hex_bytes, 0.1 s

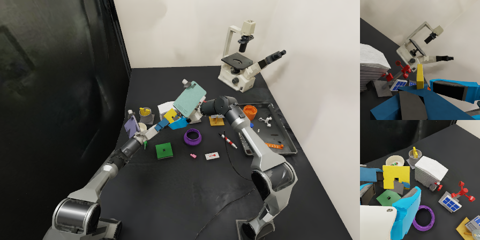R -18 627 547, -58 70 41, 59 1 81, 92. L -77 610 562, 57 -1 82, 54 -75 -38, 9. Camera 858, -1 75 66, 100 1 0

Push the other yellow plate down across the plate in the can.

80480182680080080061C800800800800800800FFF
